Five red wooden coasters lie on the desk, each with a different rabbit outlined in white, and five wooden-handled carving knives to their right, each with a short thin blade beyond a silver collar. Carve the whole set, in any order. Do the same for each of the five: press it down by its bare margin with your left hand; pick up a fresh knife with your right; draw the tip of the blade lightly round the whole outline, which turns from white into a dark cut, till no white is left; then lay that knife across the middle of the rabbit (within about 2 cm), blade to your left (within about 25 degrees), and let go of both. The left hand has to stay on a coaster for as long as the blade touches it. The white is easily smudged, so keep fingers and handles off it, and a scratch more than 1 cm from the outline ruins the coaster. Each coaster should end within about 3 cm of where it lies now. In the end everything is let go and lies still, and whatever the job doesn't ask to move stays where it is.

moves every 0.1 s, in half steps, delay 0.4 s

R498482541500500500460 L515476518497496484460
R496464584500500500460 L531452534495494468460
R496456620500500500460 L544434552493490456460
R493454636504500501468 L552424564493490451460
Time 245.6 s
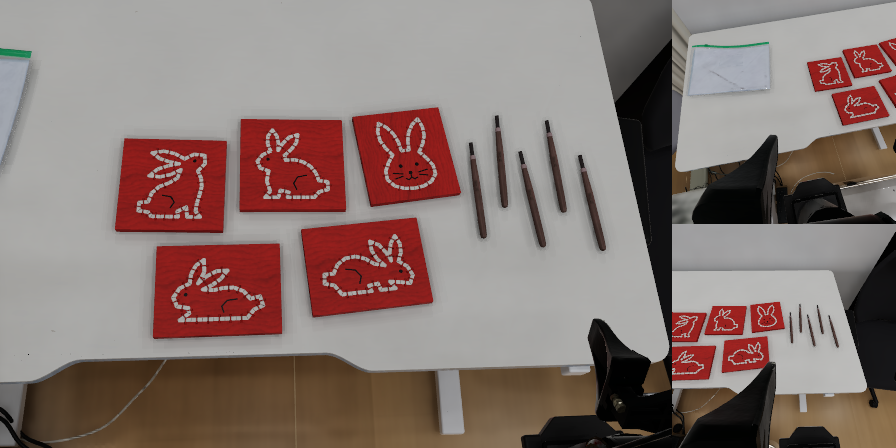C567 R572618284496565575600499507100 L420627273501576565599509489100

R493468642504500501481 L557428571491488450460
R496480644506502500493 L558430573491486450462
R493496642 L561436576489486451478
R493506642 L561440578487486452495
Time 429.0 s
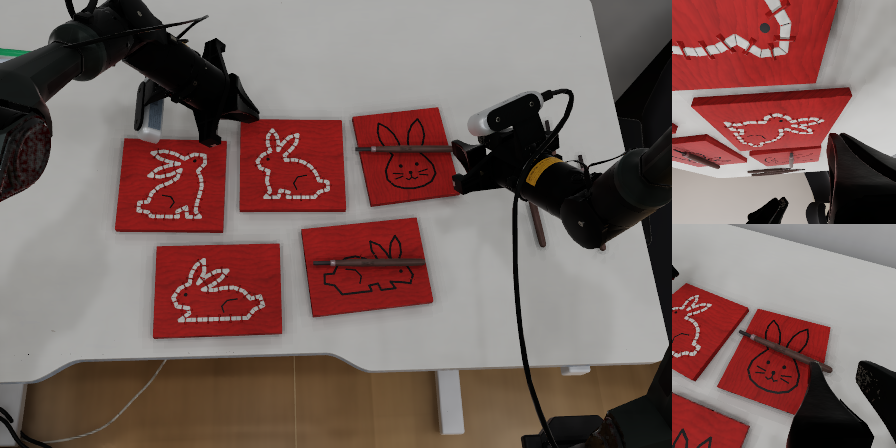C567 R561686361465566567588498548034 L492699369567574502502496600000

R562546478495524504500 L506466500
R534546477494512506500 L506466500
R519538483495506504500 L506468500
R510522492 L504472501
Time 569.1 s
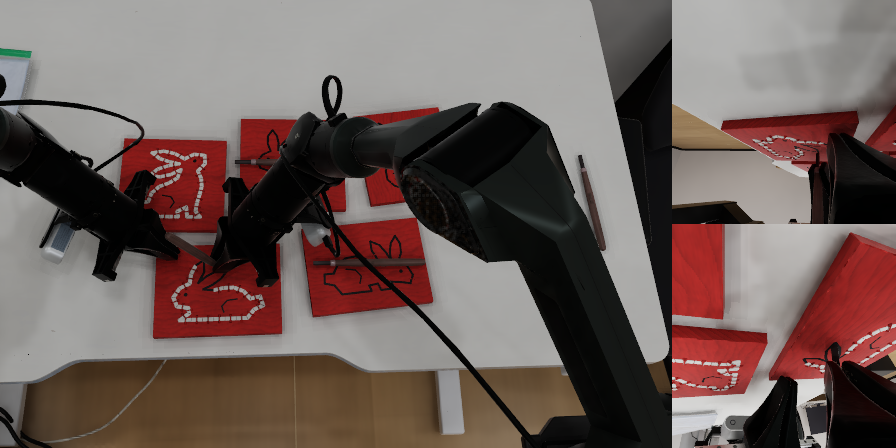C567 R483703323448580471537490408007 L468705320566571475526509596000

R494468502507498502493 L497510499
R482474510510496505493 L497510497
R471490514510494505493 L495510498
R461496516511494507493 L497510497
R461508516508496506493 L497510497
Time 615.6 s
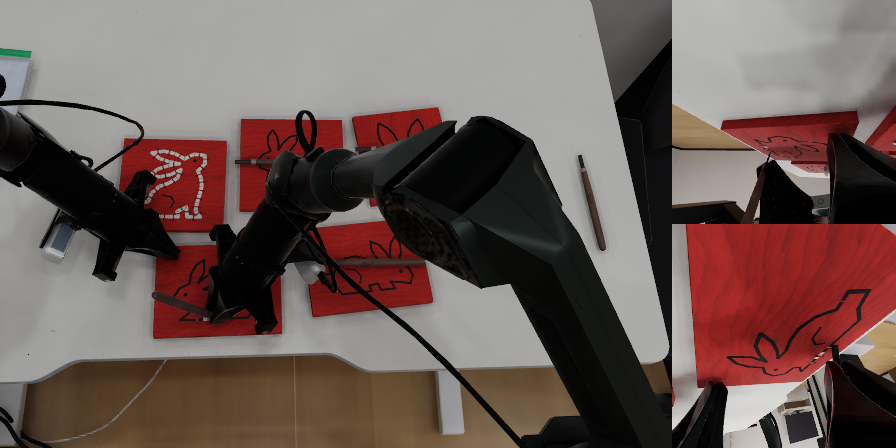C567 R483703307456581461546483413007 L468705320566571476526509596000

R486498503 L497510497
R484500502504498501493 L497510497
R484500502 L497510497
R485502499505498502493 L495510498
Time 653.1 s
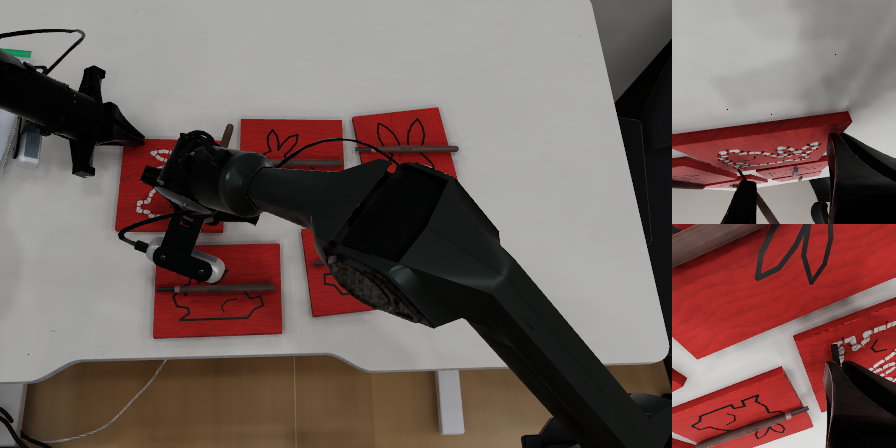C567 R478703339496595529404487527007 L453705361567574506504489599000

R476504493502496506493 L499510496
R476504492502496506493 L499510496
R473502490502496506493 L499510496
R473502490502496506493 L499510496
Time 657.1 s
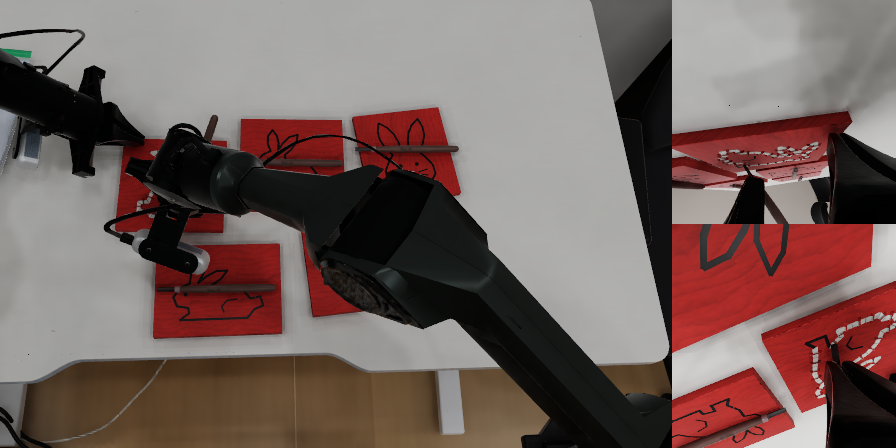C567 R472703343491594533405482525007 L453705361567574506504489599000

R485504486501498502493 L499510496
R486504486 L499510496
R486506484 L499510496
R486504486 L499510496
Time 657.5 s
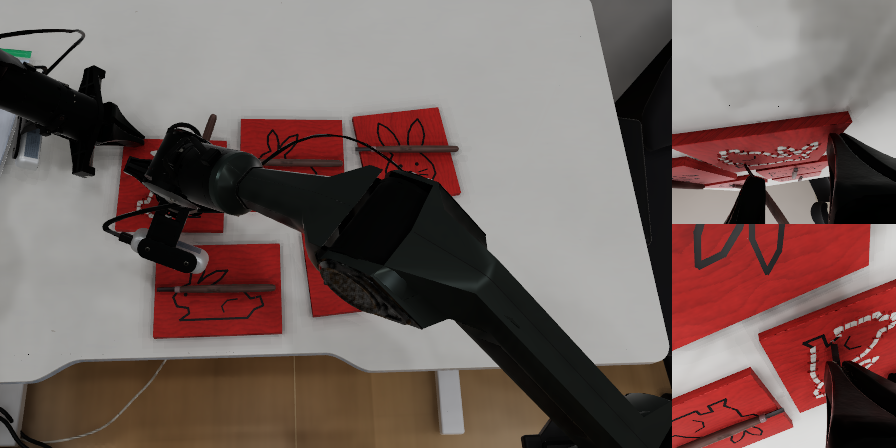C567 R471703343490594533405482525007 L453705361567574506504489599000

R487502488 L499510496
R488482491499500504493 L499510496
R490464495500500506493 L499510496
R495464485 L499510496
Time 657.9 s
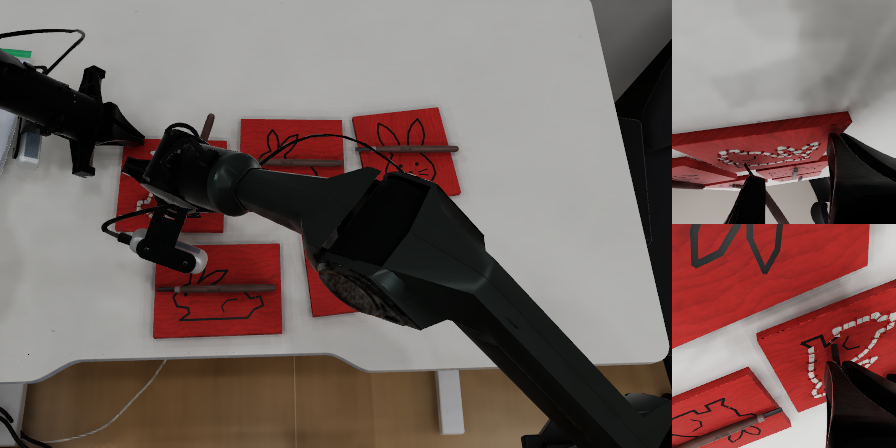C567 R471703343490594534405482524007 L453705361567574506504489599000

R497464480499500503493 L499510496
R496464482 L499510496
R494470489 L499510496
R494476494499502503493 L499510496
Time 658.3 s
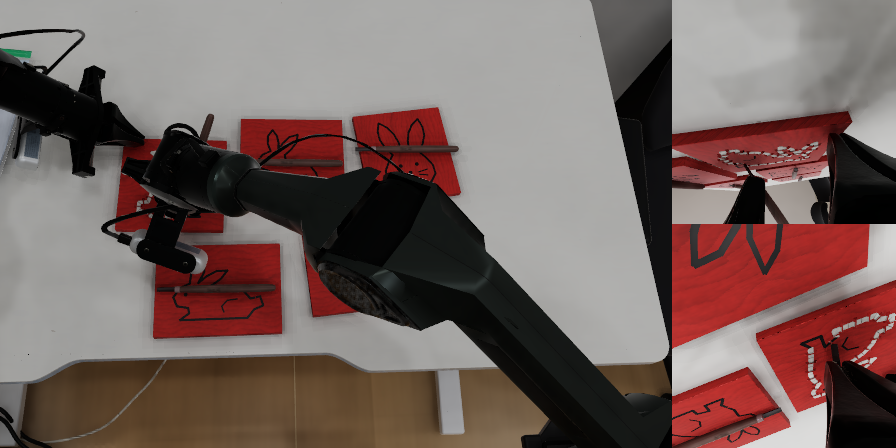C567 R471703343490594533405482523007 L453705361567574506504489599000

R492480494 L499510496
R492482496 L499510496
R490484497 L499510496
R490486497 L499510496
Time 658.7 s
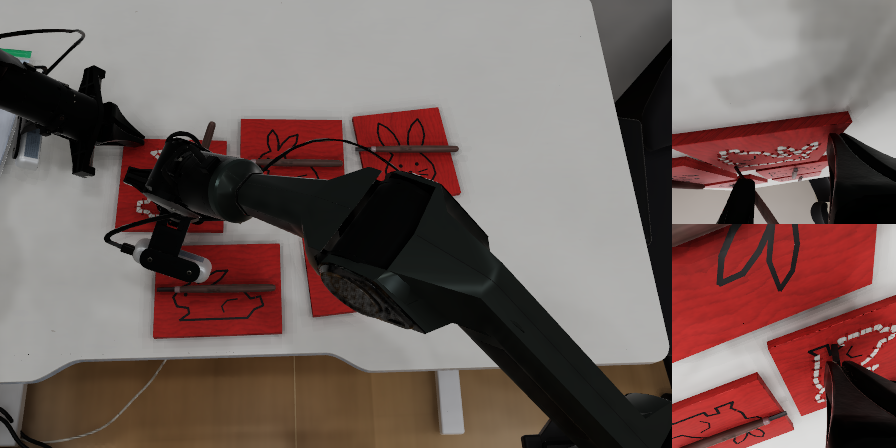C567 R472703340491594532404483522007 L453705361567574506504489599000

R490486497 L499510496
R490486497 L499510496
R490486497 L499510496
R490484497 L499510496
R492486496 L499510496
R492486496 L499510496
R493488498 L499510496
R496488499 L499510496
R499488504 L499510496
R501490508 L499510496
R501490508 L499510496
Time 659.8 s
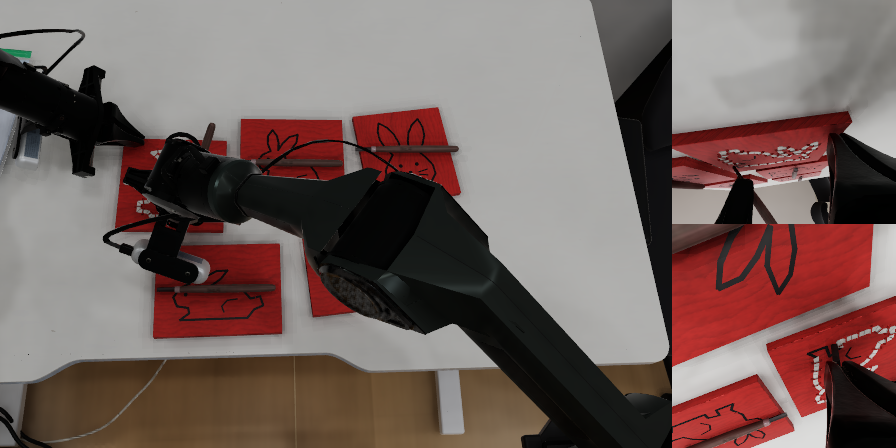C567 R472703339490594532404482523007 L453705361567574506504489599000

R503492508 L499510496
R502494506 L499510496
R501498504 L499510496
L499510496
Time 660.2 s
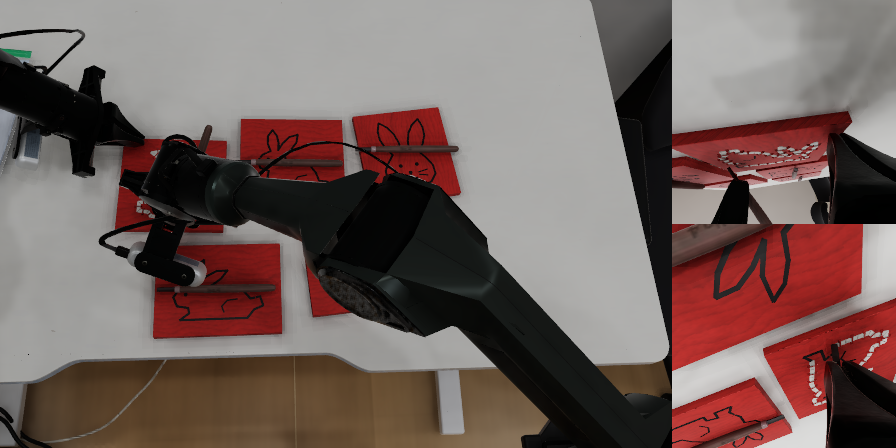C567 R471703338490594532404482523007 L453705361567574506504489599000

L499510496
L499510496
R503508503499500498493 L499510496
R504514505 L499510496
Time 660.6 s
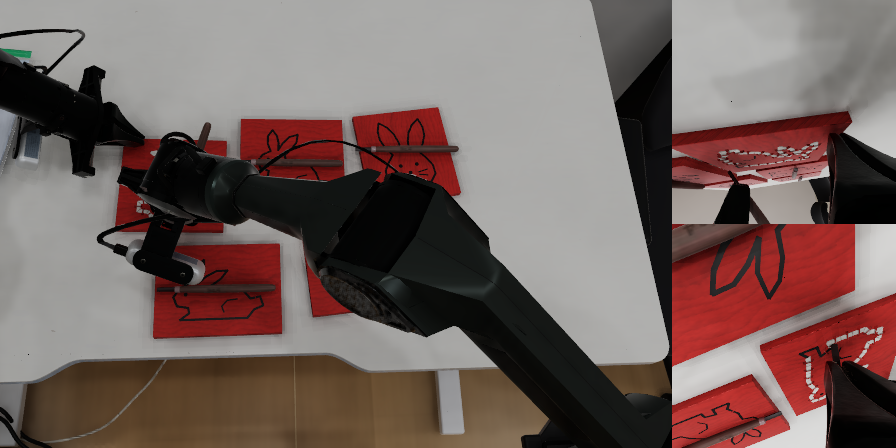C567 R470702339489594532405481523007 L453705361567574506504489599000

R503516508 L499510496
R505518509 L499510496
R506518511 L499510496
R506516511499502498493 L499510496
R504512511 L499510496
R501510510 L499510496
R501510508500500500493 L499510496
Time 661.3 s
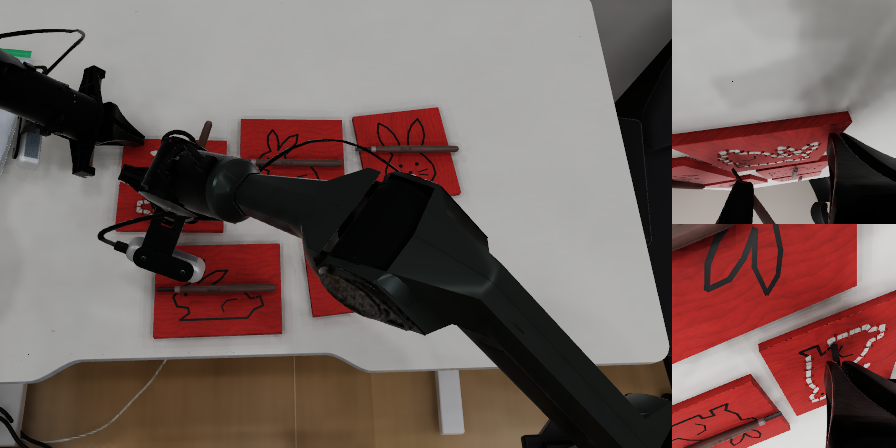C567 R471702340489594532405481524007 L453705361567574506504489599000

R499510509 L499510496
R500510506 L499510496
R500510506500500500493 L499510496
R501508502 L499510496
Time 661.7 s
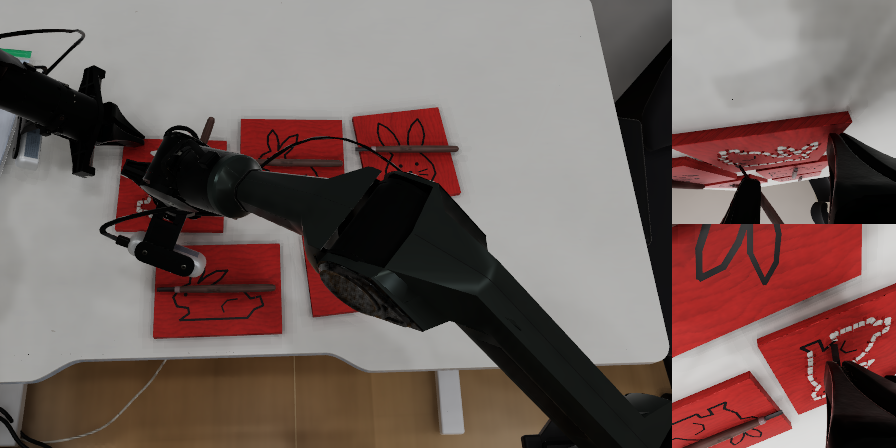C567 R471703342490594533405481525007 L453705361567574506504489599000

R500508500 L499510496
R497490499502498499493 L499510496
R497472497503498501493 L499510496
R498470488501496502493 L499510496
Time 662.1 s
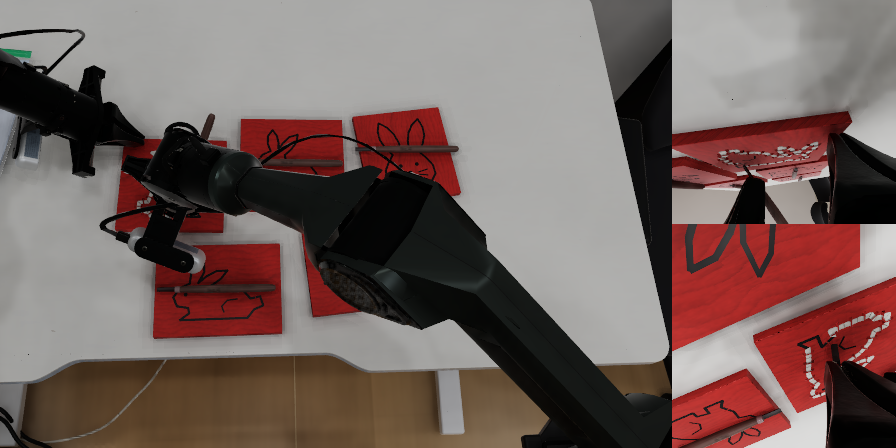C567 R471703343489594533405480525007 L453705361567574506504489599000

R498472482500496500493 L499510496
R498494482 L499510496
R498514484499496496493 L499510496
R500518487 L499510496
R501520491 L499510496
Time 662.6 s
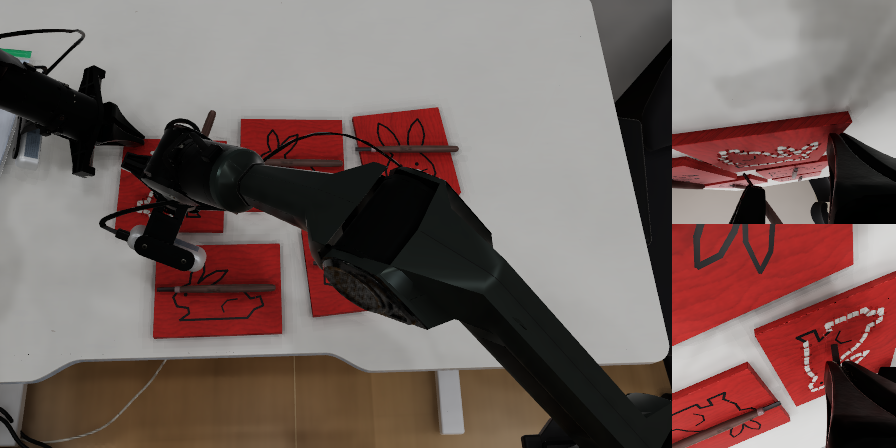C567 R471700343489594533405480525007 L453705361567574506504489599000

R500522494 L499510496
R498524494 L499510496
R494522494 L499510496
R489516493 L499510496
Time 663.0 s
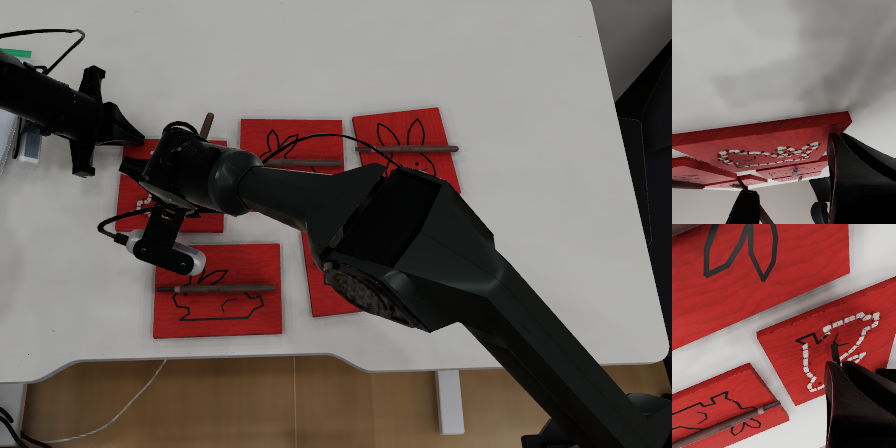C567 R471700341489594533405481524007 L453705361567574506504489599000

R483510493500496500493 L499510496
R480508492 L499510496
R482508491501494502493 L499510496
R484508491 L499510496
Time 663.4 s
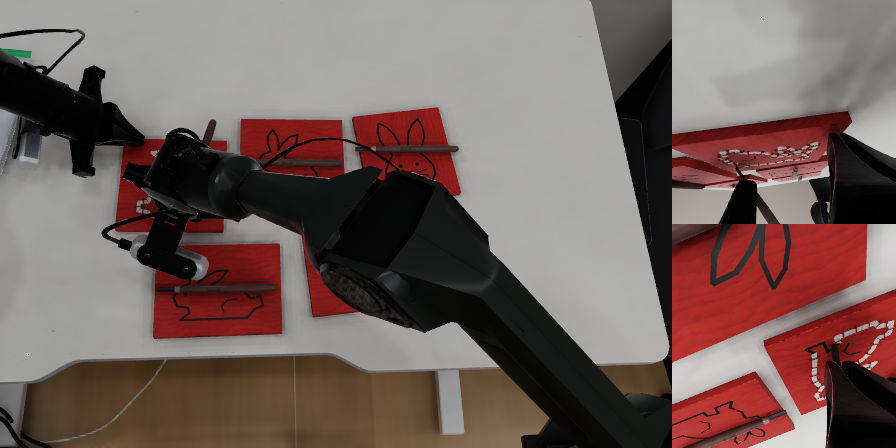C567 R472703340490594532405482525007 L453705361567574506504489599000

R487506492 L499510496
R487502494503496501493 L499510496
R485504493 L499510496
R485508493 L499510496
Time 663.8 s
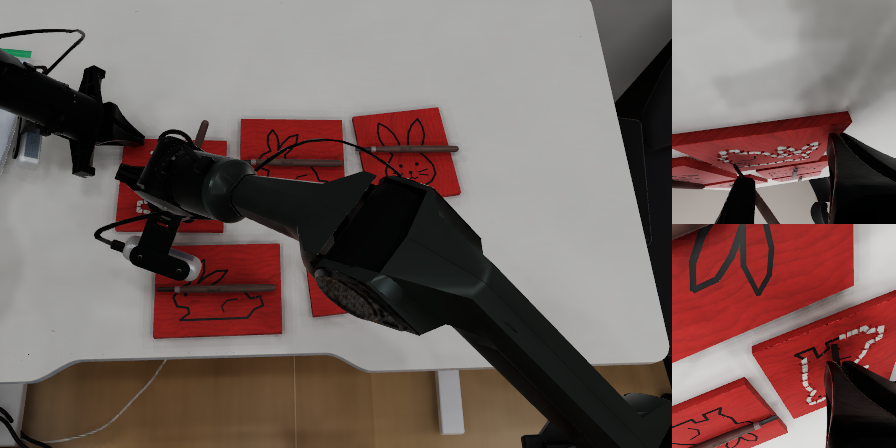C567 R469703340489594533405481524007 L453705361567574506504489599000

R483508493 L499510496
R485508495501496502493 L499510496
R488504496 L499510496
R488502496 L499510496
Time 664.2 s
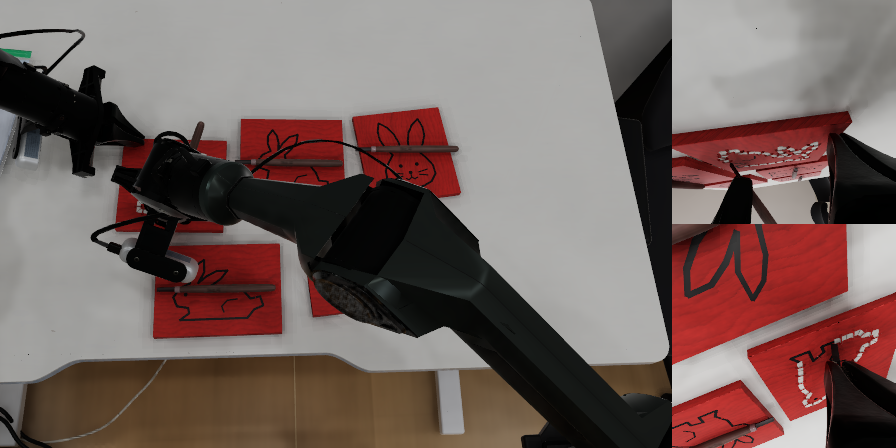C567 R468703340488594533405480523007 L453705361567574506504489599000

R485504495503496501493 L499510496
R485508493 L499510496
R484510491 L499510496
R483510493501496502493 L499510496
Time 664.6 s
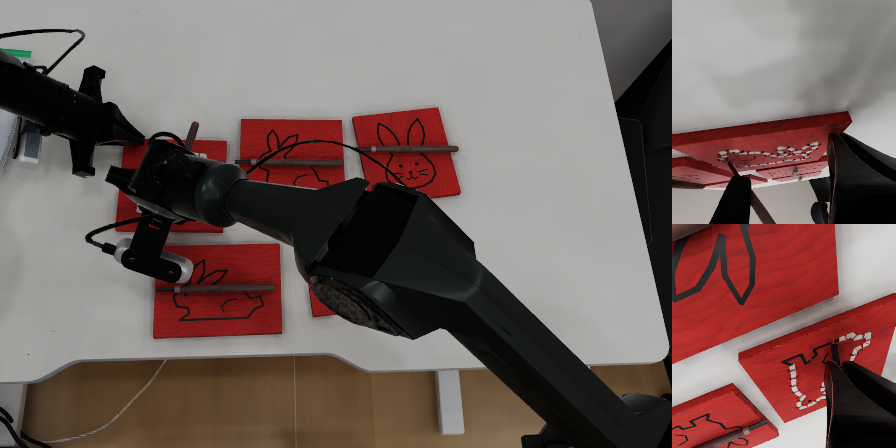C567 R466703340487593533405479522007 L453705361567574506504489599000

R485506495 L499510496
R487504494503496501493 L499510496
R489506498 L499510496
R487508500503498503493 L499510496
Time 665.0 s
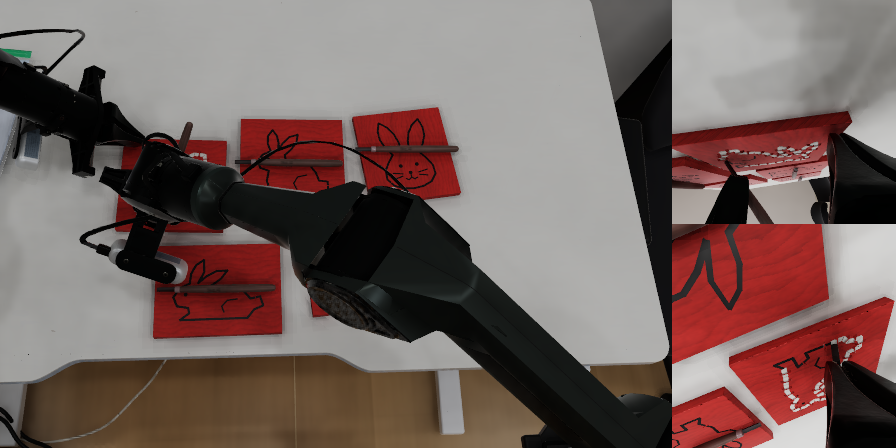C567 R464703340486593534405478521007 L453705361567574506504489599000

R489508506 L499510496
R493508509 L499510496
R491506512503500503493 L499510496
R493506511 L499510496
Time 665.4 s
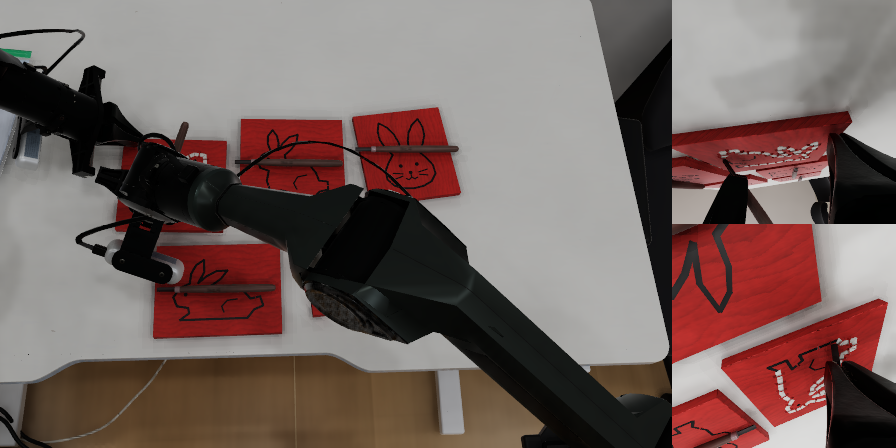C567 R463703340485593534405477521007 L453705361567574506504489599000

R494508508 L499510496
R494508506 L499510496
R498506505 L499510496
R499504503 L499510496
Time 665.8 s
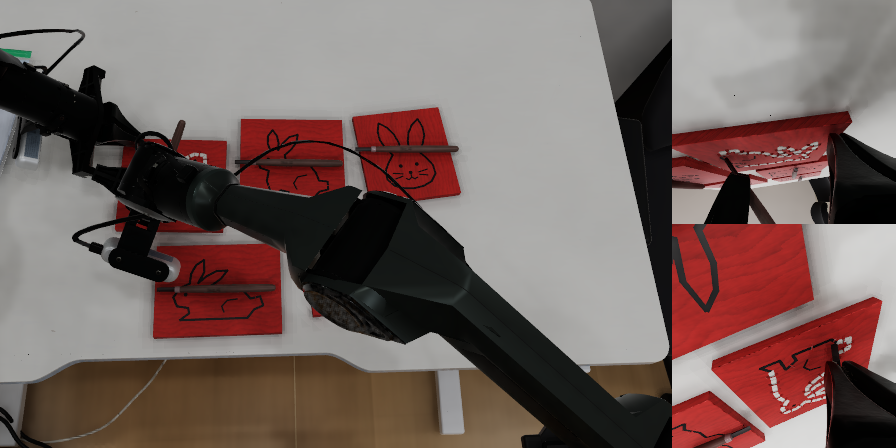C567 R462703341484592535405476521007 L453705361567574506504489599000

R502494495 L499510496
R503482490500498500493 L499510496
R503488490 L499510496
R499492496 L499510496
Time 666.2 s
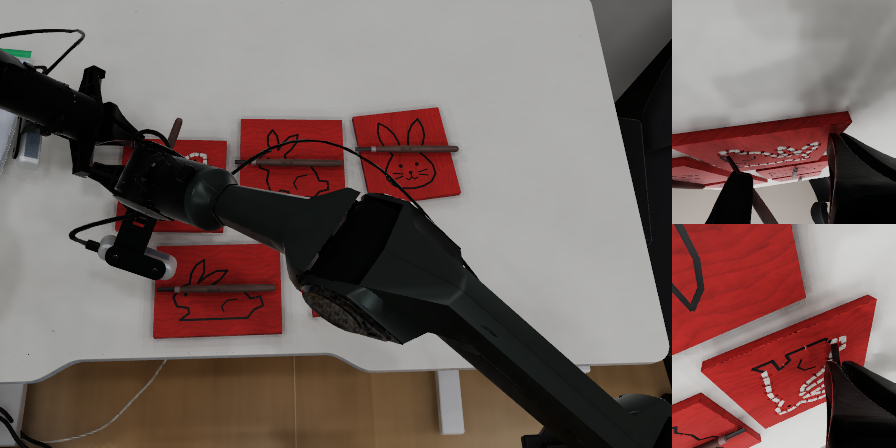C567 R460703342483592536405475520007 L453705361567574506504489599000

R494496502 L499510496
R494496502 L499510496
R494496500 L499510496
R494496500 L499510496
